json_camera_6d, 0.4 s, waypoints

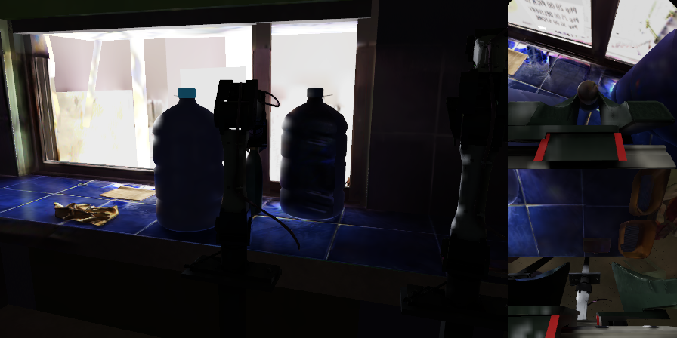R 555 -72 1013, 16 75 64, 95 5 -30, 87. L -1 -73 1421, -2 21 98, 100 0 3, 36. Camera 475, 0 -98 -22
{"right": {"position": [0.555, -0.072, 1.013], "rotation": [0.258, -0.660, 0.706, 0.953, 0.052, -0.299], "gripper": 0.087}, "left": {"position": [-0.001, -0.073, 1.421], "rotation": [-0.005, -0.978, 0.208, 1.000, 0.000, 0.025], "gripper": 0.036}}

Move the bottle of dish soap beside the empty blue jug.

{"right": {"position": [0.555, -0.072, 1.013], "rotation": [0.258, -0.660, 0.706, 0.953, 0.052, -0.299], "gripper": 0.087}, "left": {"position": [-0.001, -0.112, 1.417], "rotation": [-0.012, -0.992, 0.124, 0.999, -0.008, 0.033], "gripper": 0.000}}
